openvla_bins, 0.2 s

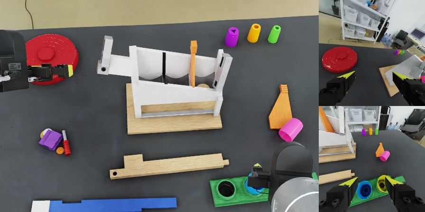R 240 140 764, 7 -12 99, 100 8 -6, 58. L -240 -79 819, 47 -15 87, 88 3 -47, 85. Camera 842, 0 -52 -85

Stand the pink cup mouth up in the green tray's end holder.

148 105 150 141 152 158 173 128 128 128 128 128 128 255
